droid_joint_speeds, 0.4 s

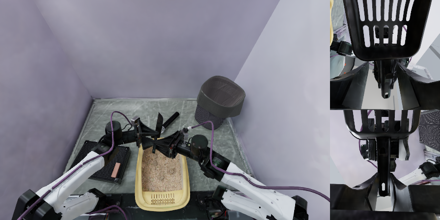R joints 48 59 49 0 -11 104, 191 12 331, 50 85 -18, -32 -1 -95, 22. L joints -27 69 45 16 48 -102, 231 19 309, 25 -96 -10, 33 -1 94, 55. Camera -50 -2 858, 63 -4 -78, -3 -100 3

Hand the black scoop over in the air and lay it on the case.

[0.00, 0.00, 0.00, 0.00, 0.00, 0.00, 1.00, -0.01, 0.00, 0.00, 0.00, -0.01, 0.00, 0.37]
